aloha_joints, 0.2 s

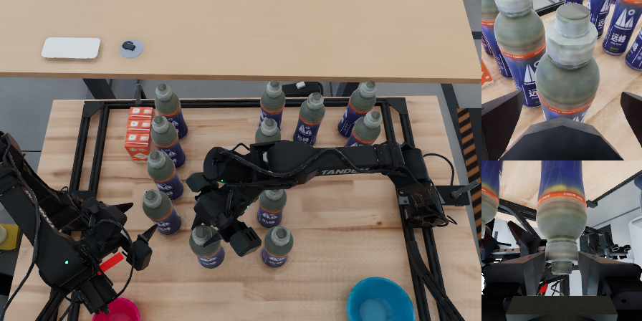R joints 3 120 121 -46 -24 -22, -104 90 264, -45 62 -64, -81 -58 1, 39. L joints -51 80 56 -85 -57 -113, -45 240 189, 65 -55 -53, -64 -77 1, 76. Camera -293 4 1018, 42 1 -91, -1 -100 -1
[-0.898, 1.395, 0.977, -1.478, -0.990, -1.971, 0.95, 0.058, 2.092, 2.119, -0.803, -0.424, -0.377, 0.48]

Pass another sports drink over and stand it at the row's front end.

[-0.898, 1.395, 0.977, -1.478, -0.990, -1.971, 0.96, 0.057, 2.092, 2.122, -0.807, -0.427, -0.380, 0.00]
